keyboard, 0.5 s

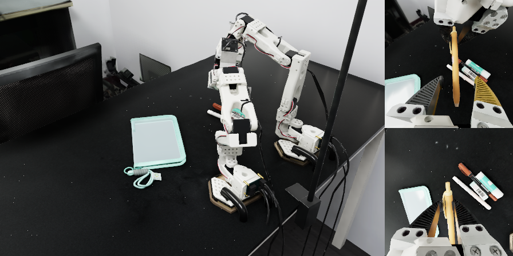R 86 437 876, -29 93 23, 96 29 1, 13. L 77 433 795, -5 59 81, 100 9 -1, 41. Camera 587, 0 58 81, 100 0 0

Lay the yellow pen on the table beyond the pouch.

R> f1 l1 x13 L> x1
